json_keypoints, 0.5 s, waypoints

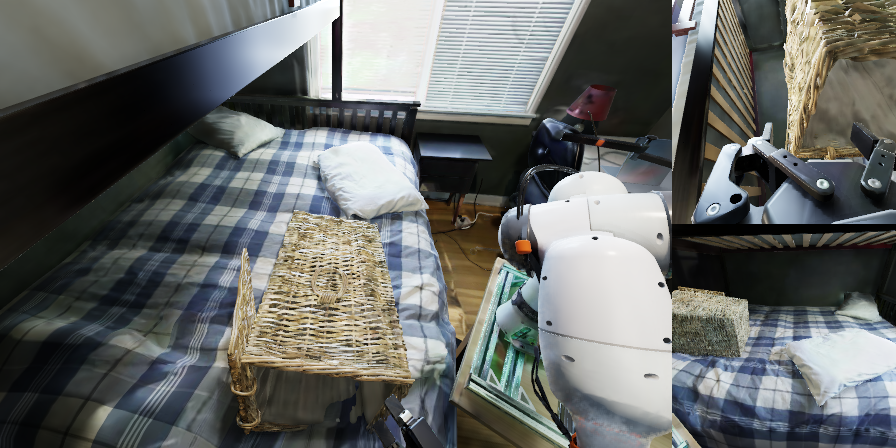R 240 524 378, 93 -37 -5, 2 18 -98, 84. Camera 236 659 906, 42 -60 -68, -82 -58 0
{"arm": {"points": [129.0, 567.9, 384.1, 239.7, 514.3, 428.8, 241.2, 533.3, 326.5]}}

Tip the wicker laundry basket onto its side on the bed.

{"arm": {"points": [107.3, 579.5, 397.2, 217.3, 524.1, 441.1, 218.7, 543.4, 339.1]}}
